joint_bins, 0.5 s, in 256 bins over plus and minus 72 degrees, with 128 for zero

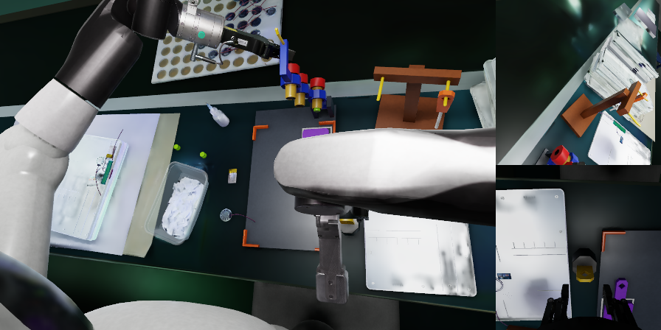R joints 111 41 -127 -126 -6 -9 62, 266 -128 107, 0 0 -100, -2 100 0, 44. L joints -82 20 82 -50 -76 55 -46, 550 -27 215, 1 -77 -64, -70 -46 54, 0. Camera 145 -199 773, 29 36 -89, 11 -93 -34

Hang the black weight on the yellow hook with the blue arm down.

115 124 124 133 116 133 121 0 128 128 128 128 128 128 128 0
